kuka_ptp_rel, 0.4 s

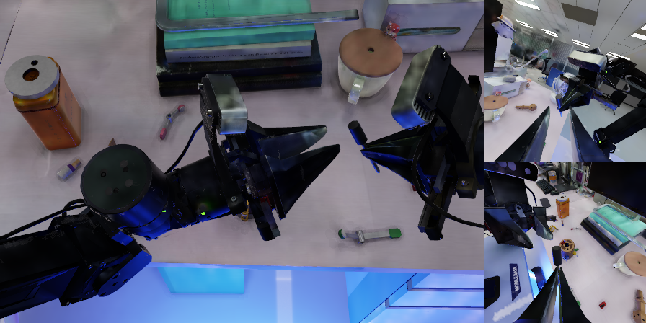R joints 16 62 68 -51 -41 -32, 239 -127 269, 35 75 -56, 90 -44 -3, 3. L joints -48 85 42 54 20 -25, 238 -69 289, 32 -93 18, -89 -23 40, 24. Camera 6 3 682, 48 1 -88, 0 -100 -1

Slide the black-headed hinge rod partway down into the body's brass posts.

R: GRIP(0.0)
L: PTP_REL {A1 -1.95, A2 2.90, A3 4.63, A4 -2.83, A5 -2.86, A6 -0.27}
L: GRIP(22.8)
